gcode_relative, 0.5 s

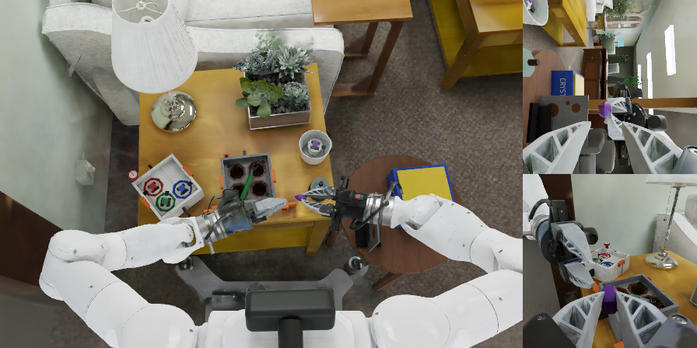R 370 -93 209, 28 93 -26, 96 -29 -1, 17. L 358 -23 212, 30 -95 -2, -1 -3 100, 30. Camera -11 26 1423, 35 0 -94, -4 -100 -1

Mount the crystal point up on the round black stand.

T1 G91 G1 X0.0 Y0.0 Z0.0 A0.0 B0.0 C0.0 S11.6
T2 G91 G1 X4.5 Y-18.7 Z-3.9 A-1.5 B0.0 C0.4 S30.4
